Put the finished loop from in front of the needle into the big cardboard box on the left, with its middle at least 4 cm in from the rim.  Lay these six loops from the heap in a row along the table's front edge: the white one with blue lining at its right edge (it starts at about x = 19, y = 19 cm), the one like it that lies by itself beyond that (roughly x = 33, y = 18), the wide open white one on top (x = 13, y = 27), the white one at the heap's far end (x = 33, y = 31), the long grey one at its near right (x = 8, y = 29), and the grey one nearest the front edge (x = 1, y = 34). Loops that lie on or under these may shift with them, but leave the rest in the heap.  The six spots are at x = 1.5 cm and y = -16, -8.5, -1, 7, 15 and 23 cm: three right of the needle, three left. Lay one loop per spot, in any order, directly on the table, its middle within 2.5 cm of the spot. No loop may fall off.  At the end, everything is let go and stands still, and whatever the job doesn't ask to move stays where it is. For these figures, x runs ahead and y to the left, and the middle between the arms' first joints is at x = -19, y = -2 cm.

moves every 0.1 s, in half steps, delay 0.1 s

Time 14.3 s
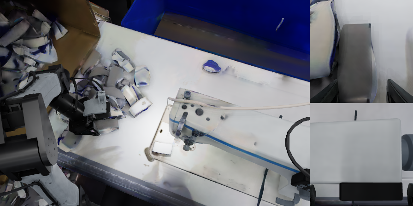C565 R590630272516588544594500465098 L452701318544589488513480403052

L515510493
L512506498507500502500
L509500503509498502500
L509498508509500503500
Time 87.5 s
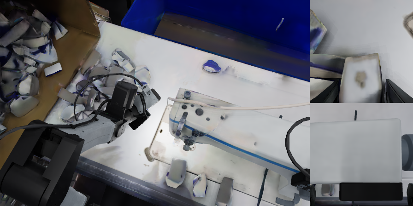C565 R590630272516588544594500465098 L488701338532576556564526428046

L498500501500498500494
L498502499498500501494
L498502499498500501494
L498502499498500501494
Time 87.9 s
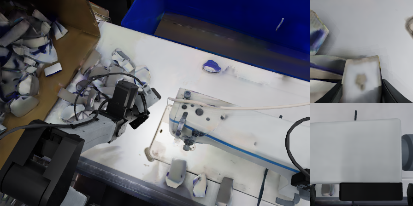C565 R590630272516588544594500465098 L488701338532576557564526428039

L499502498498500501494
L499502498498500501494
L499502498498500501495
L499502498498500501495
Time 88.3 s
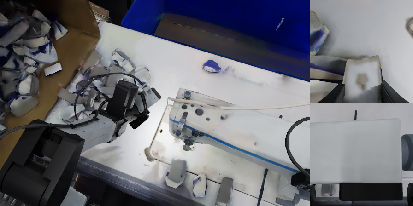C565 R590630272516588544594500465098 L488701338532576557564526428035

L500490492498500501507
L500480485
L494454479
L491430476
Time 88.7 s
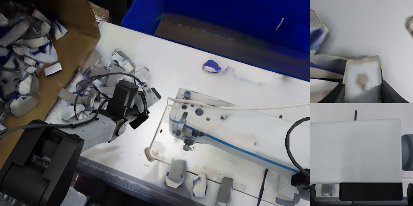C565 R590630272516588544594500465098 L487700337532577555564525428035

L489420478
L488430481
L487464479
L490488480
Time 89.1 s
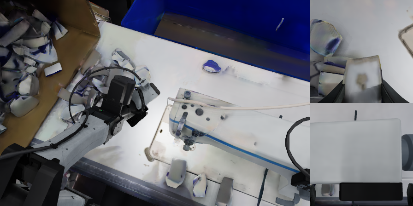C565 R590630272516588544594500465098 L487689336533575557565527428035

L493496483
L495492491
L496488495
L499486496
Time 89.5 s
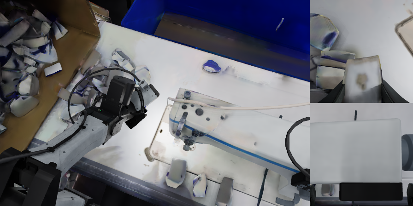C565 R590630272516588544594500465098 L486690334532577555564525428035

L499486498
L500490500
hold
hold
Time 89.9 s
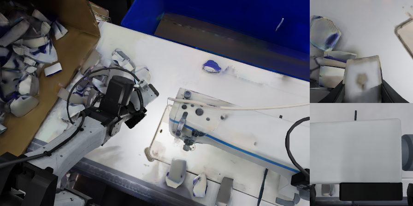C565 R590630272516588544594500465098 L486688334532577556564526428035

hold
L492498475502496499500
L487496452502490499500
L481498422502486499500
L477512404496482499500
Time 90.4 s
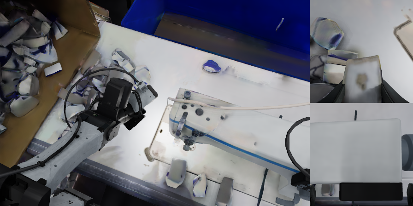C565 R590630272516588544594500465098 L485685331532574559566528430035

L474522399492478500500
L475528430490480503500
L481530431490476503500
L486532425491472505500
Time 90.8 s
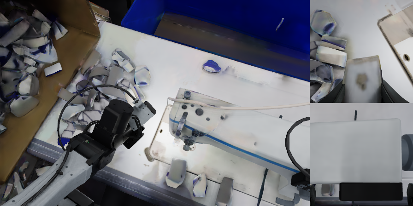C565 R590630272516588544594500465098 L484682318531572563570528434035

L490532405491470505500
L480530433493470504500
L482534441493464504500
L490540440494460506500
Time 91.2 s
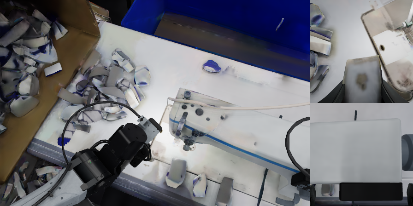C565 R590630272516588544594500465098 L487682305527572564575526440035

L508540424495462506500
L494532452498464507500
L496526466501458504500
L506518471504456501500
